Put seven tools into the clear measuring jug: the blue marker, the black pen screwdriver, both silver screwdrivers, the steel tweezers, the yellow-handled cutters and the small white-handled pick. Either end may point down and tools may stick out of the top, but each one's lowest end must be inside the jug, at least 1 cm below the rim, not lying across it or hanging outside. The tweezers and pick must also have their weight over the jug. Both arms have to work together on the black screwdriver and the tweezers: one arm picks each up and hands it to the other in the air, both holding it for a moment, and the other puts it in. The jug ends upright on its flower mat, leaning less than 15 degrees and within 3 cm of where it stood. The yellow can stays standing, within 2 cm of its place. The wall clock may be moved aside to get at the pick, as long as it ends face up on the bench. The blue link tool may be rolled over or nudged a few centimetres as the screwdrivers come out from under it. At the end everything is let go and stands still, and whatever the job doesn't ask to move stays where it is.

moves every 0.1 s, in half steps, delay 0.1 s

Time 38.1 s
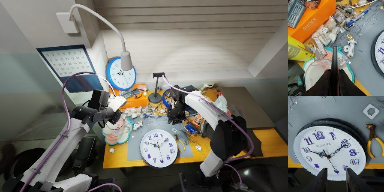C549 R538669336483597485598516490022 L463647340533582547578505437009

R558520503529464485500 L431524464455510518500
R551518504525470488500 L441520467459510514500
R554520503527466486500 L461544467469508509500
R559522507529462483500 L486566459476510504500
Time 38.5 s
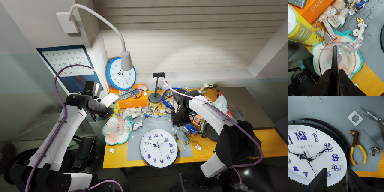C549 R545673335490599493599511506022 L453649340526590535577502437009

R562528503529460481500 L499588462482508500500
R563524505529460481500 L504598472488506497500
R553518510529464485500 L505580484496504496500
R551518512529464485500 L505572494502504496500
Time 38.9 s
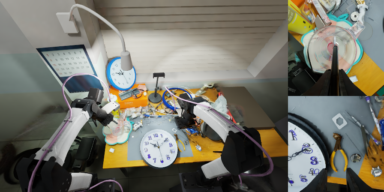C549 R554678332498600501597502524022 L452664335525594525576497434009

R551520512529464485500 L506572499503502494500
R547520510525468486500 L506570497503502494500
R553524510527464484500 L506544497503502494500
R559528511531460481500 L506518499504502496500
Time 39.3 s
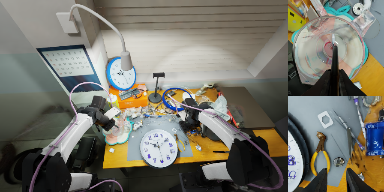C549 R561682331503599511592493539022 L452675335525593526575498434009

R555544509529462481500 L506502497
R543550514523468484500 L505504490
R530550522519474488500 L503506484496502496500
R520536524517480492500 L502508482494502497500
